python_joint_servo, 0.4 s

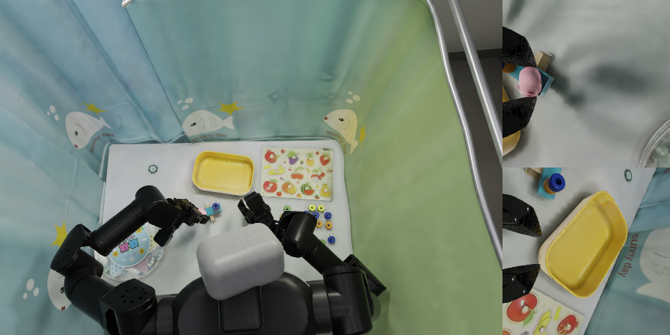R joints 1 -25 34 -135 -46 63 -41, 375 -25 109, 67 28 -69, 43 -90 5, 37. L joints -42 53 -58 -116 -88 -72 -35, 345 161 60, 18 -19 -97, 71 71 -1, 38. Camera 55 -34 1325, 34 -1 -94, -9 -100 -2
right.servo_j([0.010, -0.441, 0.592, -2.353, -0.803, 1.095, -0.709])
right.gripper.move(0.037)
left.servo_j([-0.733, 0.931, -1.004, -2.019, -1.537, -1.257, -0.614])
left.gripper.move(0.038)

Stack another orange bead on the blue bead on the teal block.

right.servo_j([0.400, -0.261, 0.363, -2.413, -0.842, 0.940, -1.038])
right.gripper.move(0.038)
left.gripper.move(0.028)
